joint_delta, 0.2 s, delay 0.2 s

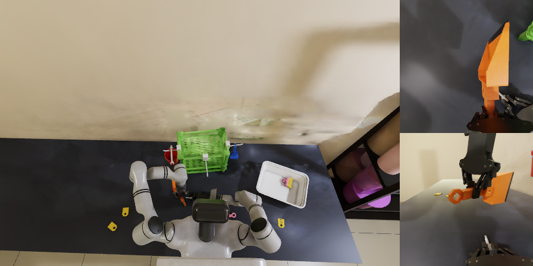R joints 53 119 145 -31 72 -60 14, 268 91 13, 11 93 -35, 99 -11 2, 13. L joints -73 -76 153 98 88 75 71, 245 155 112, -12 6 -99, 55 -83 -12, 15. Camera -126 14 1422, 54 2 -84, 3 -100 -1

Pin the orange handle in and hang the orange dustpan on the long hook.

R514483508459506506476487 L500500500500500500500485
